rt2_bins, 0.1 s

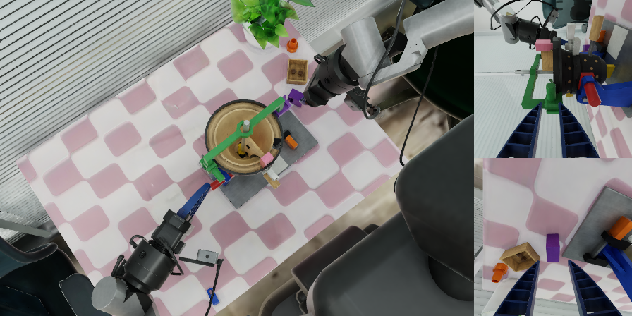R 403 -187 81, 24 11 -96, -42 91 0, 40. L 337 160 174, 33 -94 1, 1 -1 -100, 23. Camera 153 208 1120, 20 -15 -97, -59 -81 0

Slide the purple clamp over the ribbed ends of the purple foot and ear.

0 129 129 120 128 128 128 153 128 128 128 128 128 128 200
